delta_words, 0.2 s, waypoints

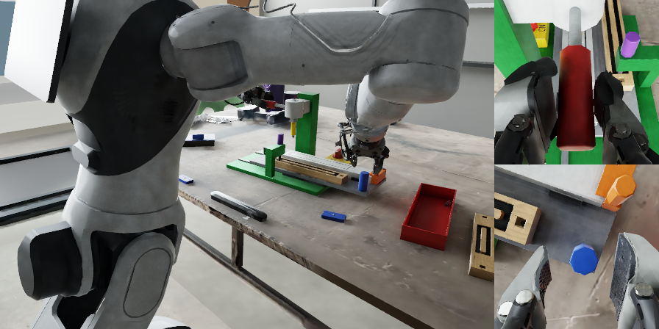R 306 339 887, 20 78 59, 94 0 -33, 45. L 66 242 1187, 73 33 -60, -64 0 -77, 24. Camera 445, 0 36 93, 100 0 0

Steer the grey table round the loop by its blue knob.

R down 26 near 2 tipnear 1 open 1 L left 1 down 25 tipleft 1 close 24
